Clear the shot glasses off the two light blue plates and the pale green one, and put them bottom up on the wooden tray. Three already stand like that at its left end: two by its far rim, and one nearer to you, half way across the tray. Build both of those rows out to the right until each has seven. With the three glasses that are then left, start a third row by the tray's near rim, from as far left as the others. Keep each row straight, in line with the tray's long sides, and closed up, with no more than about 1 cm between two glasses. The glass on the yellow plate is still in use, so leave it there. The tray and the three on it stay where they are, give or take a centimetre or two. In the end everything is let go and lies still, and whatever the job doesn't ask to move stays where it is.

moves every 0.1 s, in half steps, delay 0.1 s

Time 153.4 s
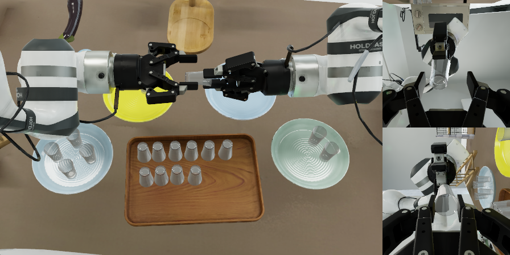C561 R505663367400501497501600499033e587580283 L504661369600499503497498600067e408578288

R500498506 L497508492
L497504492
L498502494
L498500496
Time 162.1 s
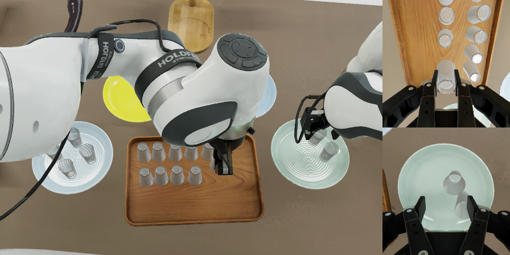C561 R572693348490600500599510507061e600568248 L514687330500600500496500600027e417576276

L494494498
L494494498
L494494498
L492494499
L492496499
L492498497
L494502496
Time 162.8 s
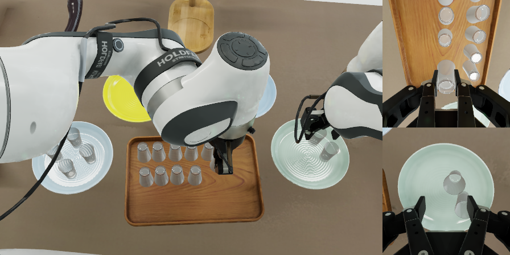C561 R572693348490600500599510507061e600568248 L514686330500600501496499600027e417576275

L494504496
L496504498
hold
hold
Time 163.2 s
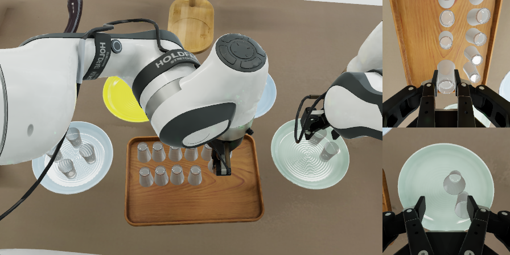C561 R572693348490600500599510507061e600568248 L513687330500600500496499600027e417575275

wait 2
R507504514500498494500 L504516502
R516508527501498486500 L504532502
R516510533501500482500 L504550502
R515514539501500484500 L504564502
